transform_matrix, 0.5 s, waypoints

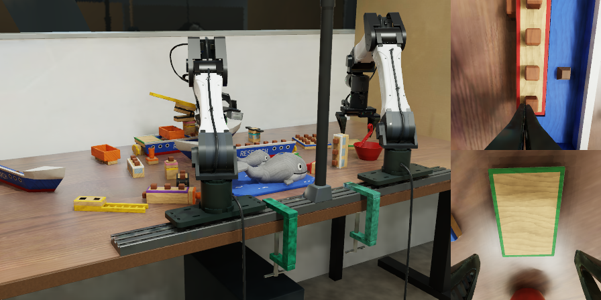R 361 -460 50, 0 0 -100, -44 -90 0, 87. L 462 12 56, -1 -27 -96, -100 10 -2, 1. Camera -784 651 379, 86 -46 -24, -47 -88 0
right matrix: 0.899 -0.437 -0.001 0.361 -0.437 -0.899 0.000 -0.460 -0.001 0.000 -1.000 0.050; gripper: 0.087
left matrix: -0.100 -0.995 -0.007 0.462 -0.958 0.098 -0.269 0.012 0.268 -0.020 -0.963 0.056; gripper: 0.001

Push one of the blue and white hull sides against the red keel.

left matrix: -0.093 -0.994 -0.052 0.455 -0.883 0.107 -0.458 0.017 0.461 0.004 -0.888 0.061; gripper: 0.034
